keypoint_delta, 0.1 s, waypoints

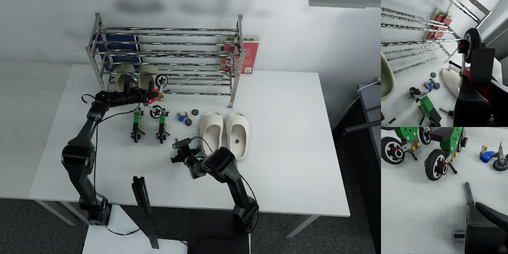R -65 1338 675, -34 56 76, 91 -2 42, 8. L -170 1063 796, 84 35 42, 55 -53 -65, 23. Camera 1351, -1 86 51, 100 1 0

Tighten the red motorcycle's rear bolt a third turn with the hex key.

R498503500507498504492499497 L500500499488512517512488487
